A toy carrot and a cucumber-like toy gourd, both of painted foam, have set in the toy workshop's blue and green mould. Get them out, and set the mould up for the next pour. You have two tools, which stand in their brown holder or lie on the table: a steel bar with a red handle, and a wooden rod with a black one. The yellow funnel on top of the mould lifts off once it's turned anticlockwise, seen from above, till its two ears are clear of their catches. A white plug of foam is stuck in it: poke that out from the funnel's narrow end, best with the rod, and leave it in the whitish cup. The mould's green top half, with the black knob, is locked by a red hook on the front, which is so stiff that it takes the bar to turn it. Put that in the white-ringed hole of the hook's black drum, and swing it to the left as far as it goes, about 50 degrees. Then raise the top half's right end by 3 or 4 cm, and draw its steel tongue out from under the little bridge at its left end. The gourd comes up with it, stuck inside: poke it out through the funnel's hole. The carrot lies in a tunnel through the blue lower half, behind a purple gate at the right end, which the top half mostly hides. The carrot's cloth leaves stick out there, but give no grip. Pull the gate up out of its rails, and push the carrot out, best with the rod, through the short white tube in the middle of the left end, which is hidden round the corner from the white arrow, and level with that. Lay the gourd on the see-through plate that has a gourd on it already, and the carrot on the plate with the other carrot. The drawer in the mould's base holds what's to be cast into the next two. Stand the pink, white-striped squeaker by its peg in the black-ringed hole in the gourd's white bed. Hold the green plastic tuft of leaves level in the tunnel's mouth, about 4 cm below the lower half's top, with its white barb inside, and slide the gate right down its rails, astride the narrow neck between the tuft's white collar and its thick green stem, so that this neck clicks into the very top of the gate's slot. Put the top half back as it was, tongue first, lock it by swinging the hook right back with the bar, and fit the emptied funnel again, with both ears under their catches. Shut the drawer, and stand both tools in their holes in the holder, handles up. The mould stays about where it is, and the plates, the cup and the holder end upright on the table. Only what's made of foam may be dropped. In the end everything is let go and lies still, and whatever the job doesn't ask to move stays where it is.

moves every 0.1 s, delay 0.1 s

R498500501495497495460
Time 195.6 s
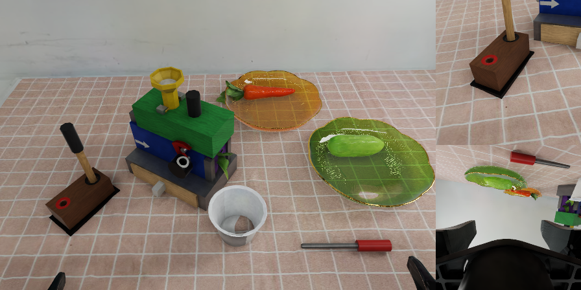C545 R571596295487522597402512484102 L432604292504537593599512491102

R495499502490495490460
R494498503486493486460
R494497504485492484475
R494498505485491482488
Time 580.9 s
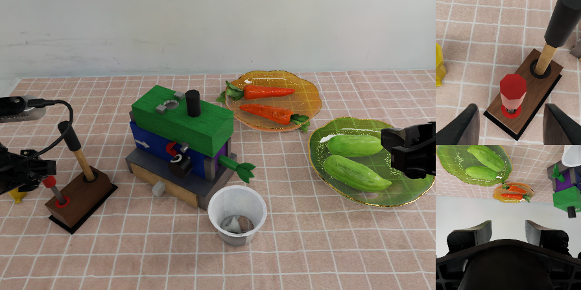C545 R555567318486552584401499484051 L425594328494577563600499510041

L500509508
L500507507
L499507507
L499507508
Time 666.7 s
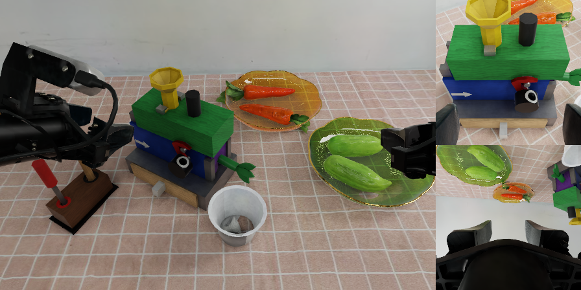C545 R555568318486552584401499484051 L462571329542556571586500449068

hold
hold
hold
hold
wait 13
done
